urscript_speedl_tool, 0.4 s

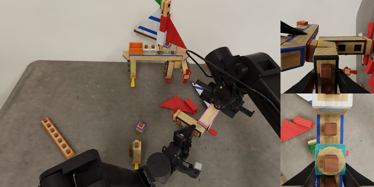R 250 474 354, 19 92 34, 76 8 -65, 31. L 178 541 303, 65 -12 75, 13 99 5, 31. Camera 716, 1 76 65, 100 -1 0

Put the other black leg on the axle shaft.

speedl(in_tool([0.026, 0.001, -0.002, 0.00, 0.09, 0.04]), a=5) # right
rq_move(255) # right
speedl(in_tool([0.006, 0.004, -0.013, -0.06, 0.00, 0.00]), a=5) # left
rq_move(255) # left
